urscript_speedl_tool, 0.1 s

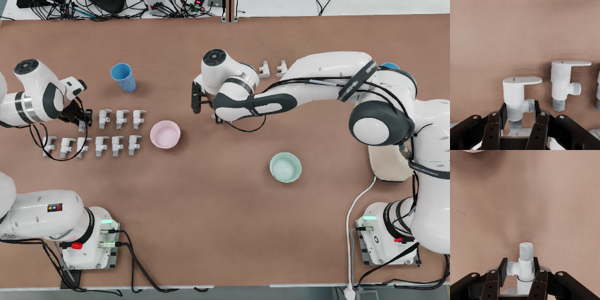R -26 980 512, 2 100 -2, -3 2 100, 41. L -582 988 488, -1 100 -2, 100 1 3, 41. Camera 1025, -1 94 35, 100 1 0

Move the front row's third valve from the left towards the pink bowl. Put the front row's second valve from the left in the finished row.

speedl(in_tool([-0.001, -0.001, 0.014, 0.00, 0.00, 0.00]), a=5) # right
rq_move(251) # right
speedl(in_tool([-0.003, 0.001, 0.015, 0.00, 0.00, 0.00]), a=5) # left
rq_move(253) # left
